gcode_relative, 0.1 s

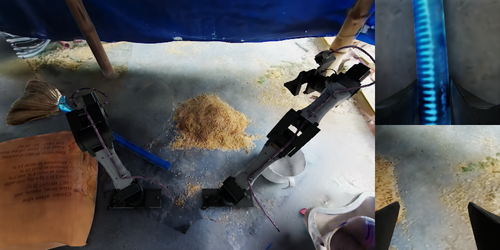R 413 -475 278, 86 42 -28, 43 -90 -1, 87. L 367 462 21, 36 66 -65, 82 -56 -11, 39. Camera -174 -16 867, 53 -1 -85, -1 -100 1

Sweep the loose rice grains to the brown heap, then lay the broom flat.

T2 G91 G1 X-3.0 Y-2.6 Z10.4 A2.0 B-1.1 C-0.5 S0.0
